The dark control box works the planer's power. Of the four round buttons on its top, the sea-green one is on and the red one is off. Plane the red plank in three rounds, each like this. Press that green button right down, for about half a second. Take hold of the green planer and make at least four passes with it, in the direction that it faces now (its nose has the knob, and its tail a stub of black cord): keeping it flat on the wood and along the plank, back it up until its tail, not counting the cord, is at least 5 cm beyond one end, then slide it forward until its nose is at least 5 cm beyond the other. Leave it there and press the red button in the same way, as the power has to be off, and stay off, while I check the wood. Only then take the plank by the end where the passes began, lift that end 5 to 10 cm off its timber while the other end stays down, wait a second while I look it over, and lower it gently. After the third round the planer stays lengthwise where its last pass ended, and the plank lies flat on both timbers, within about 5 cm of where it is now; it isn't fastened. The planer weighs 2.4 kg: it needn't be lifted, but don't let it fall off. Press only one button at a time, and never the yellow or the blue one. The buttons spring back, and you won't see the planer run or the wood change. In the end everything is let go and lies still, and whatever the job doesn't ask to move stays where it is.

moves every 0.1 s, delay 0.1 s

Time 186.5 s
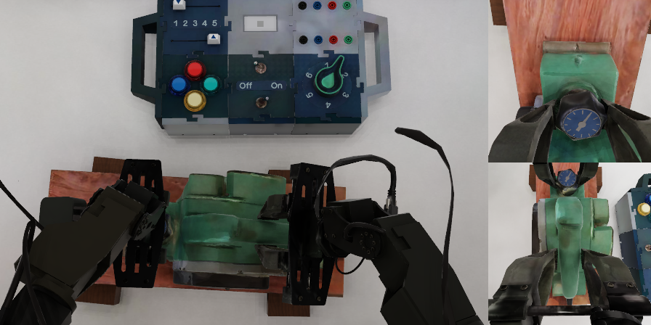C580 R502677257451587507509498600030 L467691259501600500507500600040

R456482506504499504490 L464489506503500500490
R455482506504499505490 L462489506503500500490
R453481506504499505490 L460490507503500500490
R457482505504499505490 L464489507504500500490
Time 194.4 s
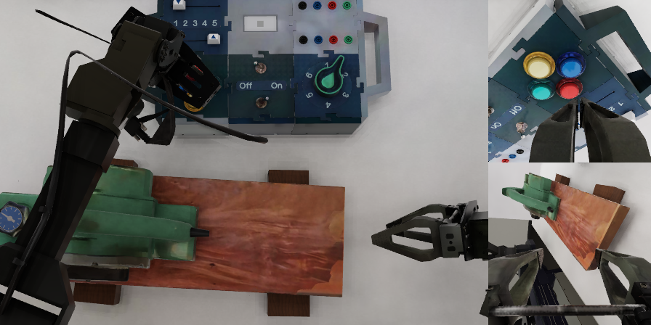C580 R545687257412547499546586520069 L479696319510596525427490568000

R503538497489509506500 L507486504503501499500
R500533497491507505500 L505483503503501499500
R498528497493506504500 L504484502
R499517497495505503500 L504484502
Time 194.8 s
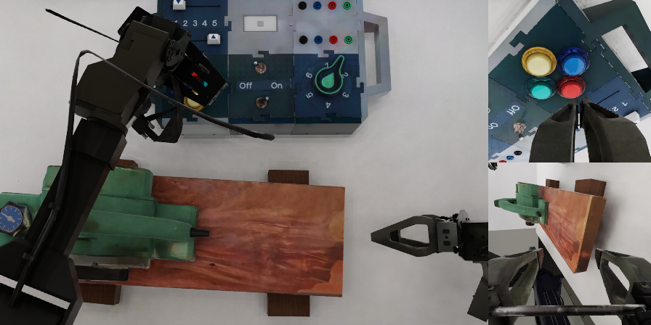C580 R545699257410543502543590509069 L480696319510596525427490567000

R499514496495504503500 L504484502503501499500
R500513496495504503500 L504484502
R499513496495504503500 L504484502
R500512496496504502500 L505484501
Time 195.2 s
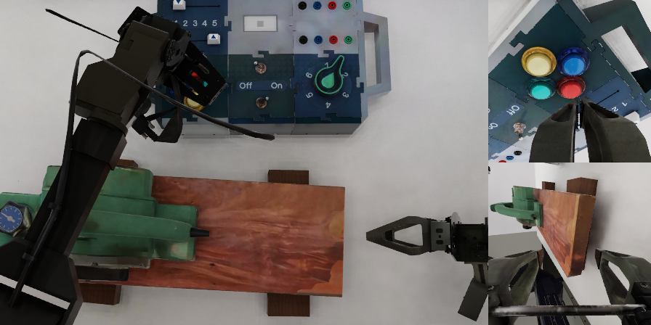C580 R545703257409542503542591505069 L480696319510596525427490567000

R500510496496503502500 L504484501
R500509497496503502500 L504484502503501499500
R500509497496503502500 L504484501
R500508497497503502500 L505484501
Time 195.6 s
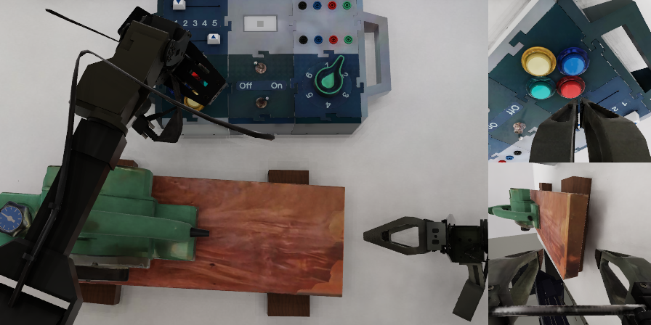C580 R544706257409541504541591502069 L480696319510596526427490567000

R500507497497503502500 L504484501
R500505497497502502500 L504484501
R500503496497502502500 L504484501
R501502497498502502500 L505485501
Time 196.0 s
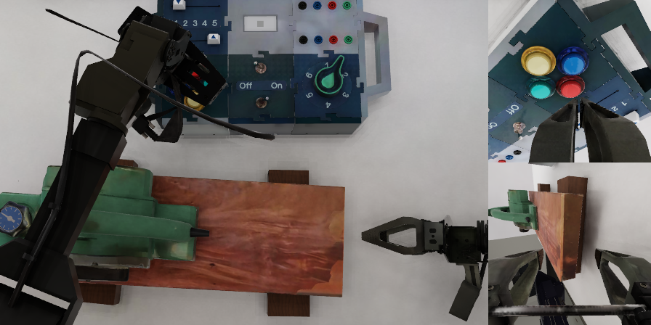C580 R544707257409541504541591501069 L480696319510596526427490567000

R501501497498502502500 L504485501
R501501497498502501500 L504485501
R501501497 L504485501
R500500497498501502500 L504485501
R500500497498501502500 L504485501
R501500497498502502500 L503485501
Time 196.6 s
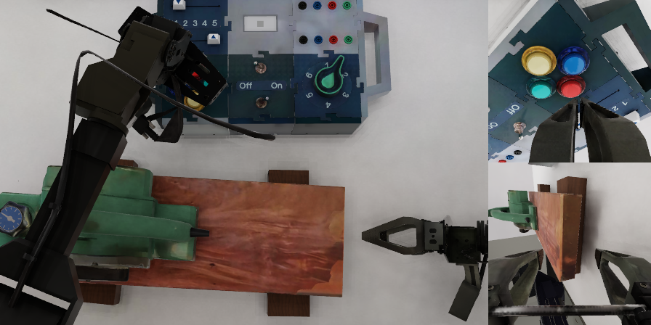C580 R544708257409540504540591501069 L480695319510596526427490567000

R501500497 L503487501
R501501497 L501490501
R501501497 L500493501
R501500497 L500493501
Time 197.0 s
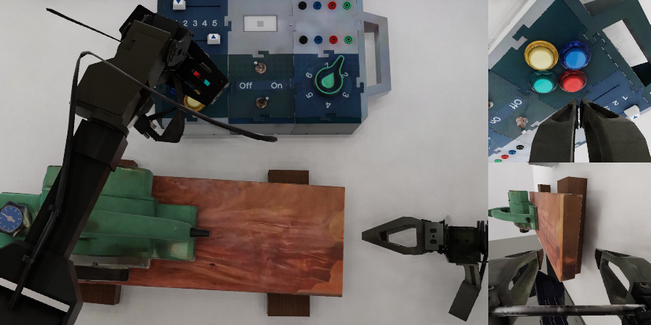C580 R544708257409540505540592501069 L481694319511596527427489568000

R500501496 L500493501
R500501497 L500493501
R499501498 L500495501
L501497500
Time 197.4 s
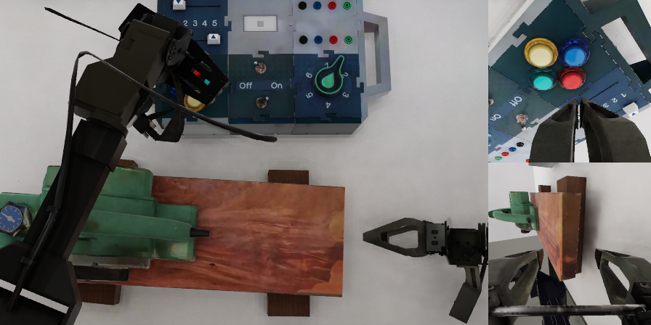C580 R545708256408539505539592499069 L481693319511596527427489567000

hold
hold
L500498501
hold
L500498501
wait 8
L501515501
L502529503
L501538500
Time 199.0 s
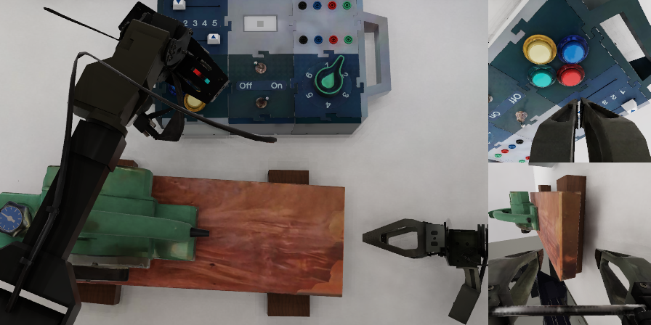C580 R544708256408539505539592499069 L481693321512595530427488567000

L500544497496501501500
L498544494495501502500
L497543491493500503500
L496534492494500503500
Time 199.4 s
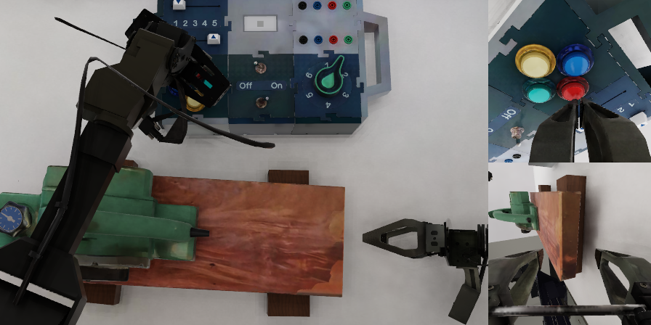C580 R544708256408539505539592499069 L482701321512595529428488568000

L497528493495500502500
L498513496498500501500
L500503498499500500500
L500493497
